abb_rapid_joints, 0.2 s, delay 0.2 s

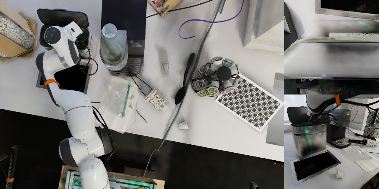R joints 15 56 14 -50 -19 116 25, 782 302 114, 21 0 -98, -5 100 -1, 53. Camera 442 -100 1526, 9 1 -100, 16 -99 1
MoveAbsJ [15.3,55.9,14.2,-50.0,-18.7,115.9,24.9], vmax, fine, tool0;
g_MoveTo 53.2;

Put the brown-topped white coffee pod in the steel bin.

MoveAbsJ [15.8,58.5,14.2,-45.7,-18.3,115.3,23.3], vmax, fine, tool0;
g_MoveTo 63.5;
